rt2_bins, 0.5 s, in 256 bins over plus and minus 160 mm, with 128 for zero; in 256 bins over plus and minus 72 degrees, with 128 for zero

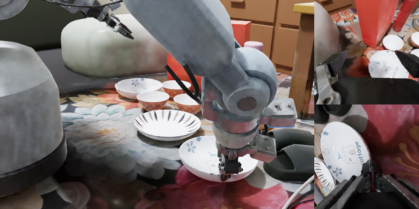R 311 -419 38, 25 41 -88, -44 -76 -48, 5. L 416 327 214, 78 -22 -59, -30 -95 -5, 99. Camera -91 -918 444, 41 84 -36, 90 -44 0

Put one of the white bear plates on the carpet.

0 127 125 133 128 128 128 195 96 67 99 161 138 87 80
